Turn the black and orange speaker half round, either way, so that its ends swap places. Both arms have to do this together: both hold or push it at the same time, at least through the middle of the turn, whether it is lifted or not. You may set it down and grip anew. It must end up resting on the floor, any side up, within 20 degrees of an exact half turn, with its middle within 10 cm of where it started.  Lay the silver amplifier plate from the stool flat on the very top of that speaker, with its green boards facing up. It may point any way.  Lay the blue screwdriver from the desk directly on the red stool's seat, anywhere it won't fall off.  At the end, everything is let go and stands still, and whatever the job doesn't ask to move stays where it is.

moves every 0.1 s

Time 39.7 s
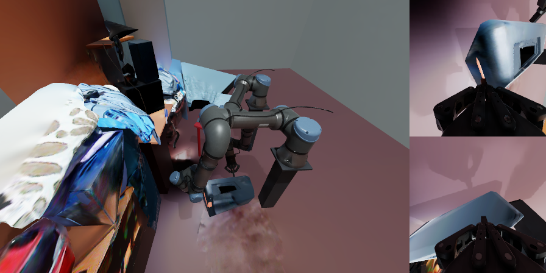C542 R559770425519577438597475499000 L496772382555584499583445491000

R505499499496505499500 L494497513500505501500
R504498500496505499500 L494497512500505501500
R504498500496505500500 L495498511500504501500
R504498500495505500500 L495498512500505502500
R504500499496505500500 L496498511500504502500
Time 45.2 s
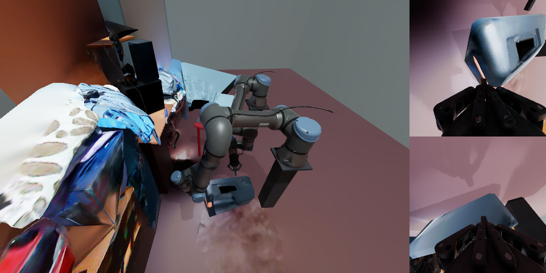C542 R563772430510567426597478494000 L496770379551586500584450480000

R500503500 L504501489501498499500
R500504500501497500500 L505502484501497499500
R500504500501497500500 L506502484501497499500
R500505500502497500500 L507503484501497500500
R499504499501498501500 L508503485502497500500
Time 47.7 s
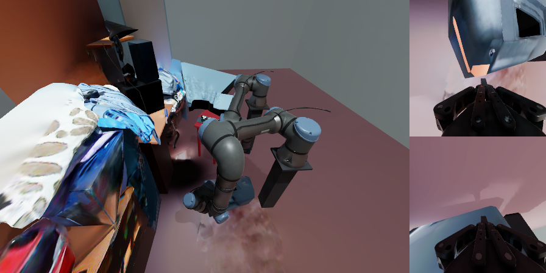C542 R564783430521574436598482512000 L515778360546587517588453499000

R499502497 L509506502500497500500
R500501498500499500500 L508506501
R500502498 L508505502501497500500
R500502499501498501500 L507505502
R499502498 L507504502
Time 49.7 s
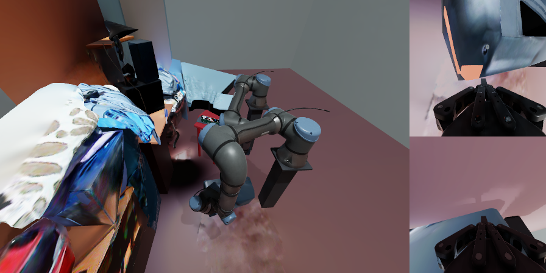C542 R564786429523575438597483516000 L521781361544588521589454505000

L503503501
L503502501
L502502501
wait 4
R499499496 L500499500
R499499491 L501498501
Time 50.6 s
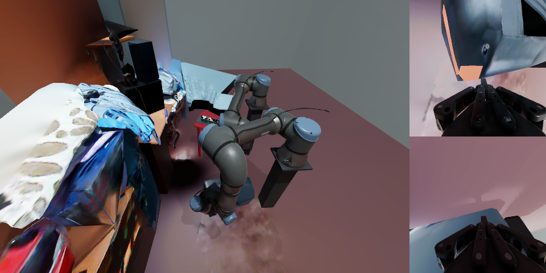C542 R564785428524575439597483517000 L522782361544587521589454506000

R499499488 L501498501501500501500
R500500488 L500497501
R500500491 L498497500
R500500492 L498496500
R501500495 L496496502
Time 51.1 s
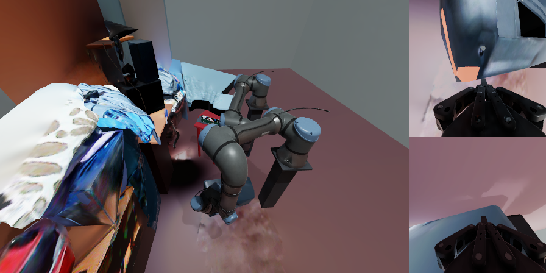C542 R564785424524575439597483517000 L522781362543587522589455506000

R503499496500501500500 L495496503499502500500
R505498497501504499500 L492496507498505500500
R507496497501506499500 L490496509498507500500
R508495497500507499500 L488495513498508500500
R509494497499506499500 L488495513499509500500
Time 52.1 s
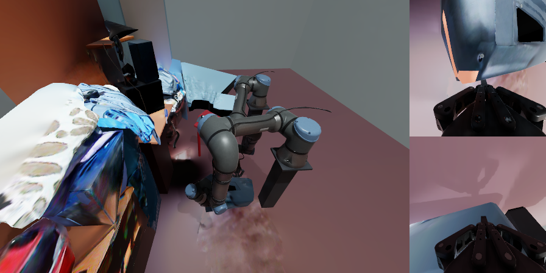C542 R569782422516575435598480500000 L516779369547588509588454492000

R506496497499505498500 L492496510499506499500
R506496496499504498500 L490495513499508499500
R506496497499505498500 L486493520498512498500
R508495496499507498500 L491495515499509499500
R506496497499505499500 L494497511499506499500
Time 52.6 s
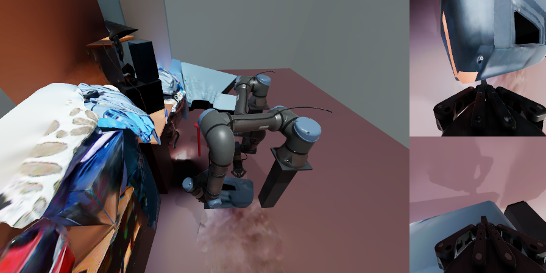C542 R571780420513574433597477493000 L513777374549587503586452484000

R506495496499504498500 L494497511499506499500
R506495496499505498500 L494496512498506498500
R508493494499507497500 L490494516498509498500
R505495495499505499500 L494496512499506499500
R505496496499504498500 L496497510499506499500
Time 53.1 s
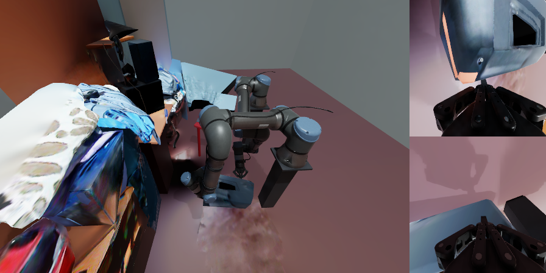C542 R574778419509573432595474485000 L510776379551586495583449476000

R505495495498504498500 L496497510498506499500
R506494494497505497500 L495496513498507498500
R505495495497504497500 L495495514498508498500
R504496497498503497500 L493495518498509498500
R503497497498503497500 L498498508499504499500
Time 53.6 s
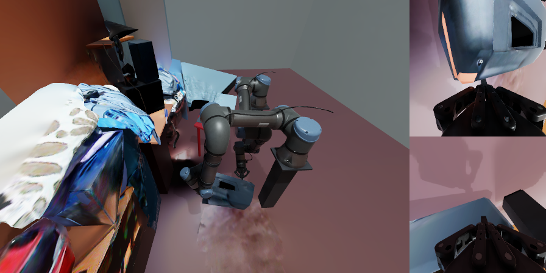C542 R576776416508570429593469480000 L509775383552584489579447471000

R503496496497502497500 L498498508499504498500
R503496495496502497500 L498498509499504498500
R503496496496502497500 L499499508499504498500
R503497497496503498500 L500500508499504498500
R503498497497502498500 L500500507499504498500
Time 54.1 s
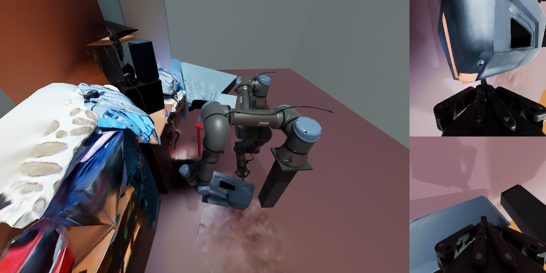C542 R577775415508566426591464478000 L507774385553583484577444468000

R502498497497501498500 L501500507500503499500
R502498498498501498500 L501500506500502499500
R501498499498501498500 L501500506
R501497498497502499500 L501500507500502498500
R501498499497501498500 L501500506
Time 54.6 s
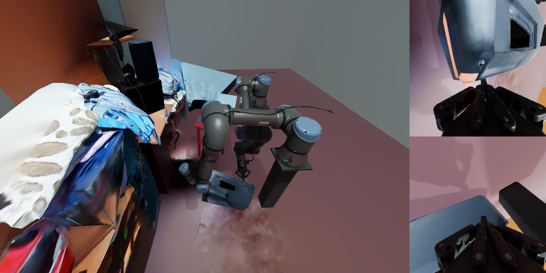C542 R578774414508563423589461478000 L507774387554582481575443466000

R501498498497501498500 L501500506500502498500
R501498499497501498500 L501500505500502499500
R501498498497501499500 L501500505
R501498499497501499500 L501500505499502499500
R501498498497501498500 L501500505
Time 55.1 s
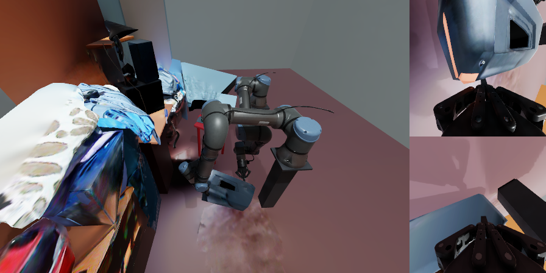C542 R578773413509560420588458478000 L506774388555581479573442464000

R501498498497501498500 L501500506499502498500
R501498499497501498500 L501500505
R501498499497500499500 L501500505500502498500
R501498499496501499500 L501500505
R501499498497501499500 L501500505500502499500
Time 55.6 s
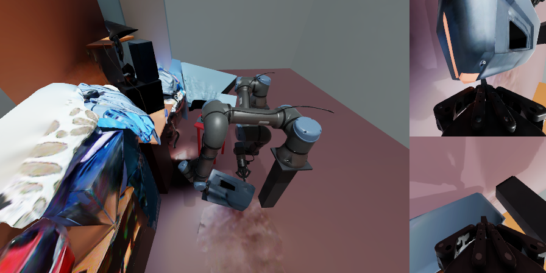C542 R578772413509555417587455479000 L506773389556580477571440463000

L501500504
L501500503
L501500503
R500500500 L501500503
L500500500
hold
L500500499
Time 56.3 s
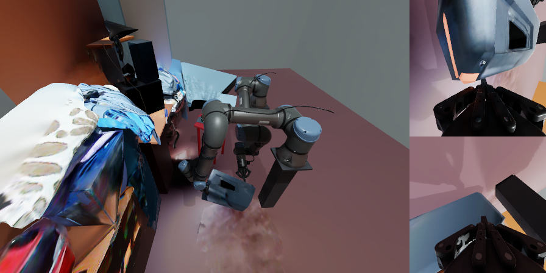C542 R579772412509555417586454479000 L506773389556580477571440463000

hold
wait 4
R503495504 L498495496
R505490509 L495490491
R503483509499492503500 L496484492505495504500
R498480505498484506500 L497482496510490507500
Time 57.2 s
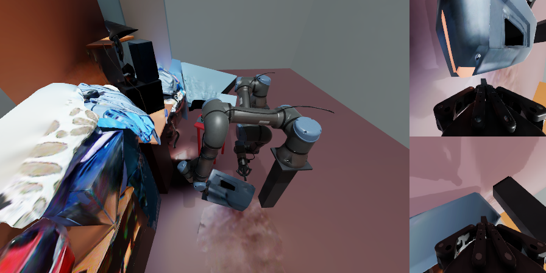C542 R580768415512554417588456484000 L506770387555581481573442463000

R493476502498479508500 L500480500515485509500
R493475502499479508500 L499480500515485509500
R491472503500479509500 L500478501515485509500
R489470503501479510500 L500477501514485509500
R486465504503480511500 L501474501514484507500
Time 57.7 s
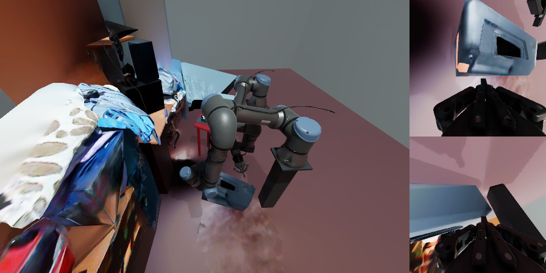C542 R576756416531557424594469515000 L507761388544589513587461471000

R485462504505481511500 L502473501513483507500
R481457504508482512514 L503471502512483506514
R478455505510483512500 L504469503511483505507
R473450506512486513507 L505467504509484503514
R470447507514488513495 L506466505508484502500
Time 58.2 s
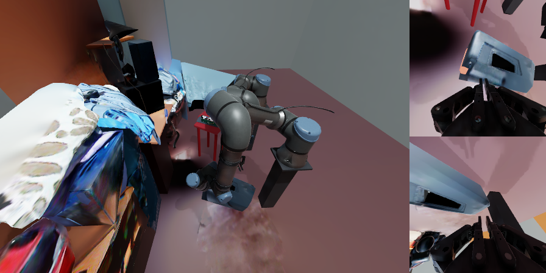C542 R566736418537574443592482536011 L509748389531587538595471489012

R477460505511493509500 L504474504504489501516
R484474503507496506504 L501483502502493501508
R491487502504498503505 L500490502500496500507
R491486502504498503500 L500491502501496500500
R491486502504498503500 L500491502501496500500
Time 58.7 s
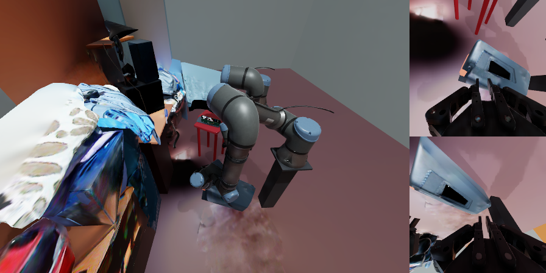C542 R559725420533582454591486540013 L511742391527586544596471498023

R491486503504499503500 L501491502501497500500
R491486503504499503500 L501490502501496500500
R491486502504499503500 L500490501500496500500
R494491501503499502500 L500493501
R494491501503499502505 L500493502500498500508
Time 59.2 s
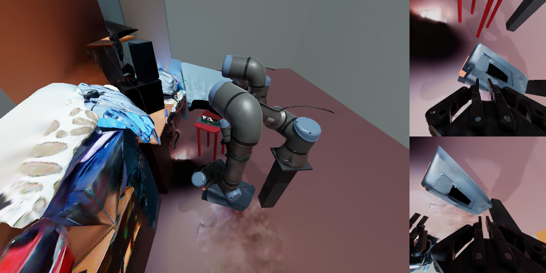C542 R556720421530586459591487540013 L512739392525585546596471502024

R493491502503499502505 L500493502500498500508
R491486503504499503500 L501491503500497500508
R490486503504499503500 L501491502500497500500
R491486503504499503500 L501490503500497500500
R491486502504499503500 L500490503500497500500
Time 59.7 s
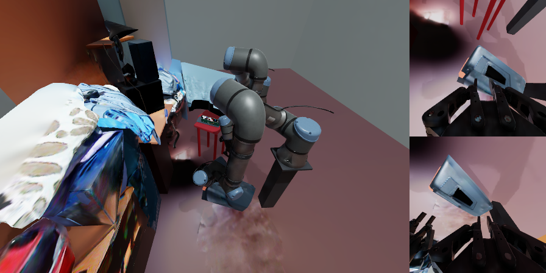C542 R552714422527590465590489541018 L513735393524585548595470506032

R491486503504499503500 L501491503500496500500
R490486503504499503500 L500491503501497500500
R494492502 L500494501
R493492502502500501500 L500493502500498500508
R493491502502500501500 L501493503499497500508
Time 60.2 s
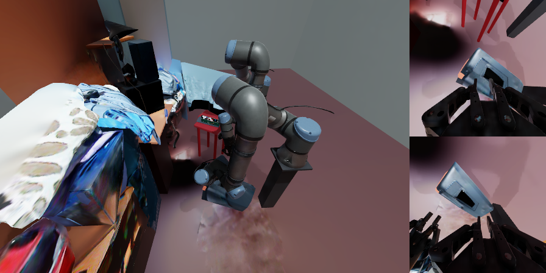C542 R549709423525592469590490541018 L513733394522584549595469510036

R490486503503499502500 L501491504499496500508
R490486502503499503500 L500491504
R489486502503499503500 L500491504500497500500
R490487502503500503500 L500491504
R490487503503499503500 L501491504500497499500
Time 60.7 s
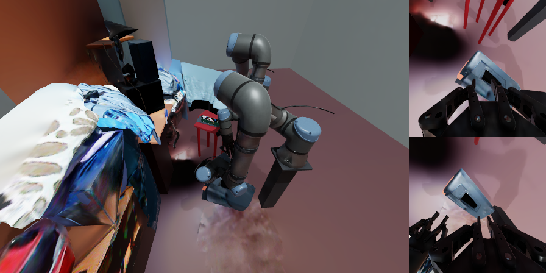C542 R544703424521594474590491542018 L514729396521584550594469514040

R490487503503499502500 L500491504500497499500
R493491501 L500493503
R493491501502500501509 L500494504500498500508
R492491502502500502509 L501493504500498500508
R489487503503500503508 L501491505500497500507
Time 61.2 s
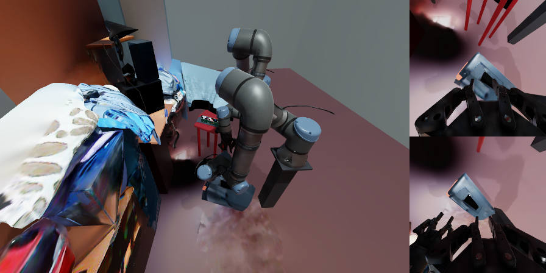C542 R541699425519596478590492542027 L515726398520584551593467518048

R489487503503499503500 L500491505499497500500
R490486503503499502500 L500492505499497500500
R489487503503499502500 L500492506499497500500
R489487503502500502500 L501491506500497499500
R489487503503500503500 L500491506
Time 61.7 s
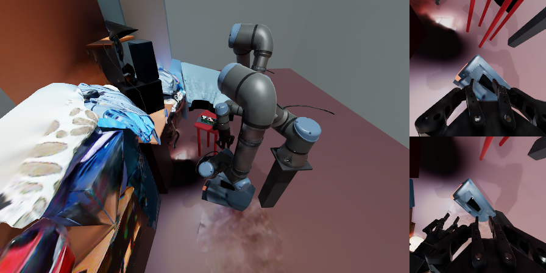C542 R536693427515597483590493543027 L516723400518584551592467522048

R493491502 L500493503500498500500
R493491502 L500494504500498500509
R492491502501499501500 L500493505499497500509
R489487503502499502500 L500492506499497499508
R488487503503500502500 L501491507
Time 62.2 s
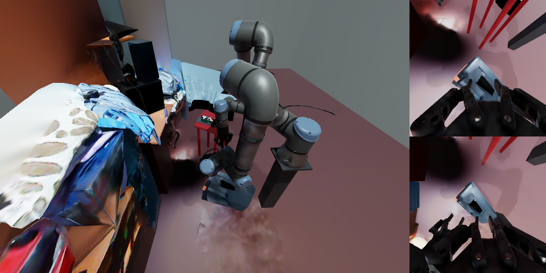C542 R532688428513598486590494543027 L516720402517584551590466526057

R489488504503500502500 L500491506500497500500
R489488504 L501491507500497500500
R489488504502499502500 L500492506499497500500
R489487503502500502500 L500492506499497499500
R492491502 L499494504
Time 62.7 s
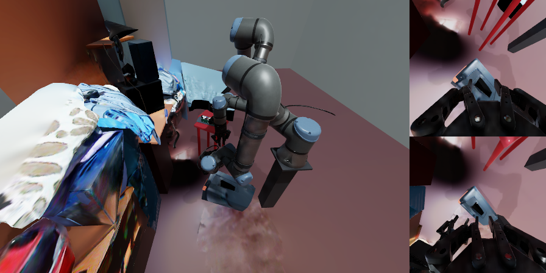C542 R527683430510599490590495543027 L517717405516584551589465530057

R492491502501500502509 L500494505500498500509
R491491503502500502509 L500493506499498500509
R488488503502500502508 L501491508499498500508
R488488504502500502500 L500491508499497499500
R488488504502500502500 L500492508
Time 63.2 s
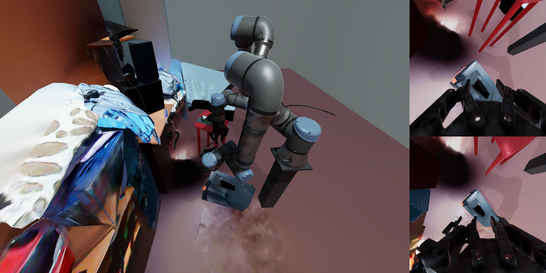C542 R523679432507599492590497543036 L517715408515585551587464533066

R489488504502500502500 L500491508499497499500
R489488504502500501500 L500491508499497500500
R489488504502500501500 L501491508499497500500
R492492502 L499494505
R492492502502500502505 L500494505499498500509
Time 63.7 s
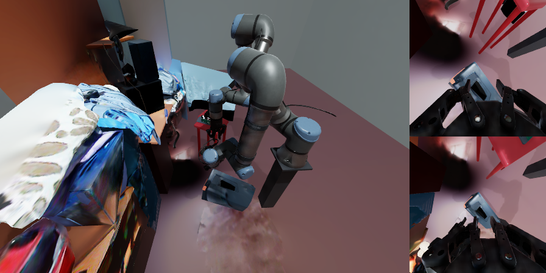C542 R519674433506600495590497543036 L518712411514585551586464537066

R491492503502499502505 L500493507499498499509
R488488505502499502505 L500491509499497499508
R487489505502500501500 L499491509499497500500
R487488505502500502500 L500492509499497500500
R487489504 L500492510499497500500
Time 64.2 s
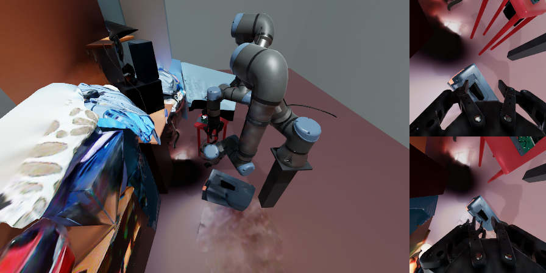C542 R514669435503600499590498543041 L518709414513586550583463541075

R488488504502500502500 L500492510
R488489504 L500491509499497499500
R492492503 L499493506
R492493503501500501505 L500493507499497499509
R491492503502500502505 L500494508499498500509
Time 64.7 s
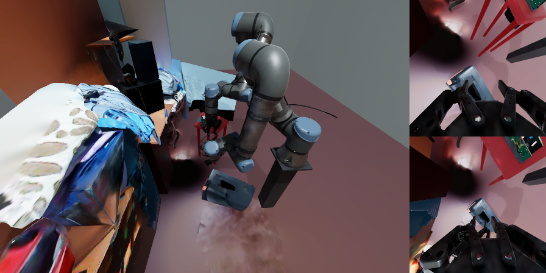C542 R509666437501600501590499543043 L518706417512586549581463545079

R487489505502500502500 L500492511499497500509
R487489505502500502500 L499491511
R487489505 L499491511499497500500
R488490505502500502500 L499491511499497500500
R487490505 L500492511499497499500
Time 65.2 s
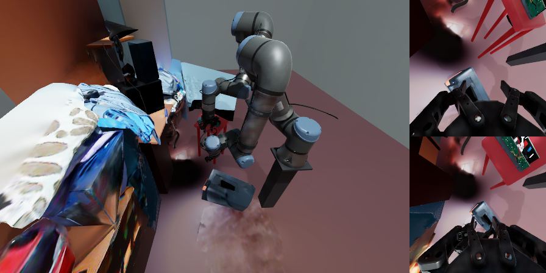C542 R504661439498600504590500543046 L518703422511587549579463549084

R487489505502500502500 L500491511499497499500
R491492503 L500494507
R492493503 L499493507
R490493504501500501500 L499493509499498500500
R487490505502500502500 L499491513499497500500
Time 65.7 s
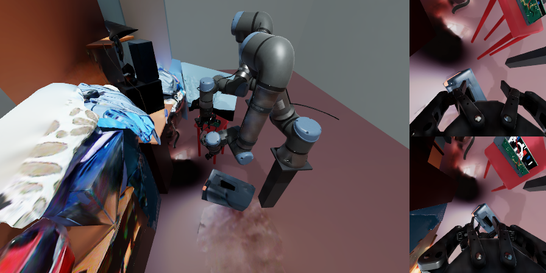C542 R499657441496600506590501543046 L518700426510587548576462552084

R487490506503500502500 L500492513498496500500
R487490505 L499491512499497500500
R486490506502500501500 L499491512499497500500
R486491505 L499491512499497500500
R487491506502500502500 L499491513498497500500
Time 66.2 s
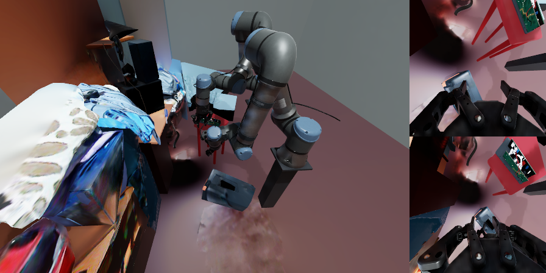C542 R493653444494599509590501543046 L518696431508588547573463557084

R491494503 L500494509
R492495504 L499494509499499500500
R490493504501500501500 L499494510499498500500
R487492506 L499491514499497499500
R486491506502500502500 L498491514498497499500
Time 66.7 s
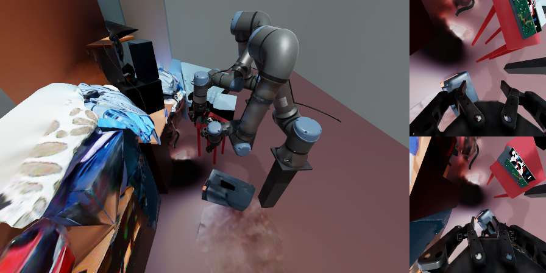C542 R489650446492599511590502543046 L518694436508589545571463560084

R486492506 L498491514498497500500
R486492506503500502500 L498492515498497500500
R486493506 L499492514499497500500
R487493506503500501500 L499492514499497499500
R491496504 L499493509
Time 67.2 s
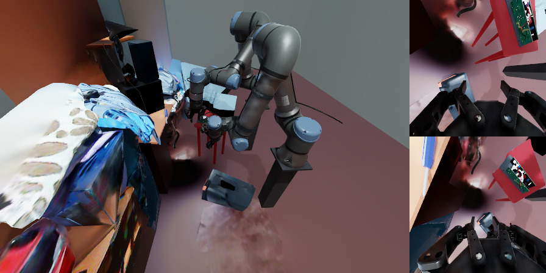C542 R483646448490599514590503543046 L518691442507590543567464564084

R491496504 L498493511499498500500
R490496504501501501500 L498493512498498500500
R487494506 L498492516498498500500
R487494506502501502500 L498492515498498500500
R487494506 L498492515498497500500
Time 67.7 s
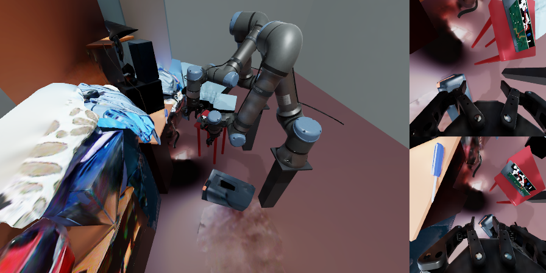C542 R478643451488598516591504542046 L517688448506591541565465567084

R487494506502500501500 L498492515498497500500
R486495506502500501500 L498492516498497500500
R486495506 L498492516498498500500
R491497504 L498494511
R492497504502501500500 L498494510499498500500
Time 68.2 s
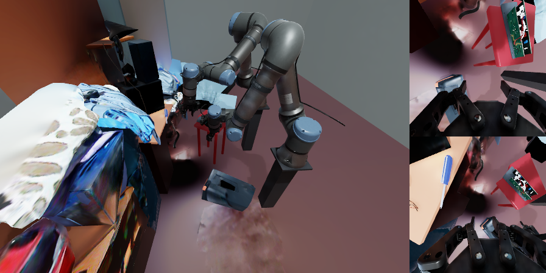C542 R473640453487598518591504542046 L517685454505592539562467571084

R491497504 L498494512499498500500
R487495505502501501500 L498493516498497500500
R487496506 L498493516498498500500
R488496506502500501500 L498493516498497500500
R488496506502501501500 L498493516498498500500
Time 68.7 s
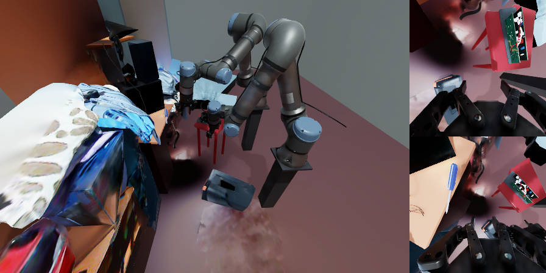C542 R468638455486597520591505541046 L516683460504593537559468574084

R488495505 L498493516498497500500
R487496506502501501500 L498493516498498500500
R491498504 L498494511
R492499504 L498495511498499500500
R491498504501501501500 L498495512498498500500
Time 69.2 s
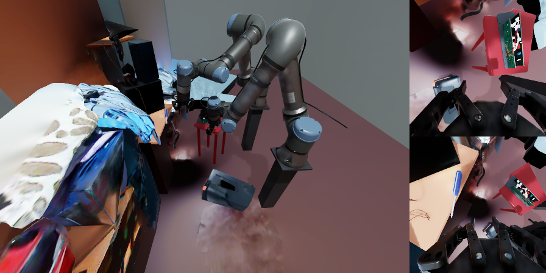C542 R463636457485596522591505540046 L515681466504594534557470577084

R488497505 L497494517497498500500
R488497505 L498494517498498500500
R489497505501501500500 L498495517497498500500
R489497505 L499496516498498500500
R488497505502501501500 L498496516497498500500
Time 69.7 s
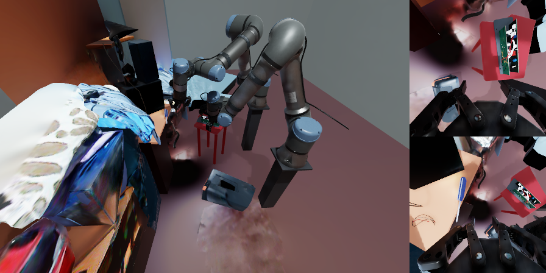C542 R458634459484596524592506539046 L514679473503595530554473580084

R488497506 L498495516498498500500
R492498504 L499496511
R492499504501501500500 L499497511498499500500
R492499503 L499498512497499500500
R489498505502502500500 L498497517497498500500
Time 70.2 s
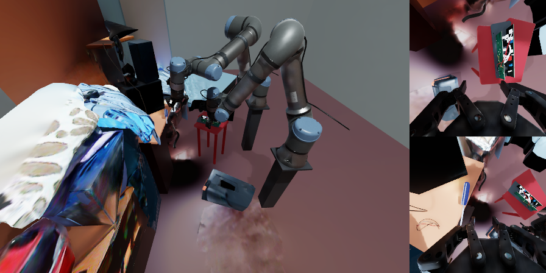C542 R454632461483595526592506538046 L513678479502596527552476582084

R489498505 L499497517497498500500
R489498505501502501500 L499497517497498500500
R489498505 L499497517497498500500
R489498505501502501500 L498497516497498500500
R488498504 L498497517497498500500
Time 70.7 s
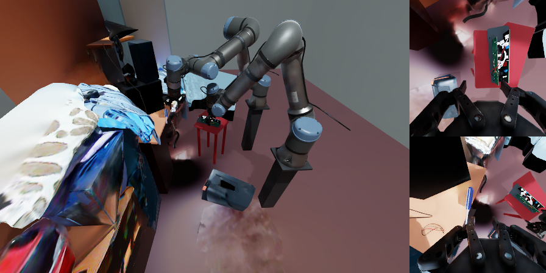C542 R449630463483595527593506536046 L512676486501598522549480585084

R493500503 L499498511
R493500503501501500500 L499499511498499500500
R492499504 L499499512497500500500
R489499505501502500500 L498499517496499500500
R490499505501502500500 L498499517496499500500
